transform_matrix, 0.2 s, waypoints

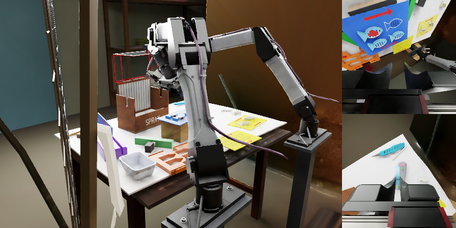R 538 -265 136, 58 -52 -62, -60 -79 10, 11. L 308 36 180, -11 -50 -86, -5 -86 50, 36. Camera -345 777 427, 68 -67 -31, -71 -71 -1
right matrix: 0.544 -0.605 0.582 0.538 -0.321 -0.791 -0.521 -0.265 0.775 0.096 -0.624 0.136; gripper: 0.011
left matrix: 0.993 -0.046 -0.105 0.308 -0.092 -0.862 -0.498 0.036 -0.068 0.504 -0.861 0.180; gripper: 0.036

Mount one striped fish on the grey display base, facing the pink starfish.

right matrix: 0.338 -0.753 0.564 0.559 -0.452 -0.656 -0.604 -0.286 0.825 -0.051 -0.562 0.114; gripper: 0.000
left matrix: 0.952 -0.299 -0.058 0.314 -0.289 -0.825 -0.486 0.023 0.097 0.480 -0.872 0.175
